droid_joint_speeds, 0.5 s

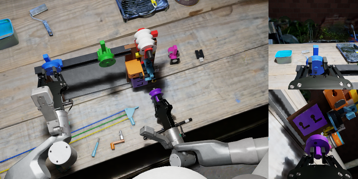R joints 30 52 -90 -115 19 35 -73, 429 -174 102, 100 1 -3, 3 -52 85, 16. L joints -79 59 83 -130 -84 2 66, 525 172 384, 100 -4 1, -4 -100 1, 24. Camera 119 34 1067, 37 -12 -92, -31 -95 0

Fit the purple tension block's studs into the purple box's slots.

[-0.39, -0.62, 0.55, 0.29, -0.13, 0.13, -0.08, 1.00, 0.00, 0.00, 0.00, 0.00, 0.00, 0.00, 0.00, 0.65]
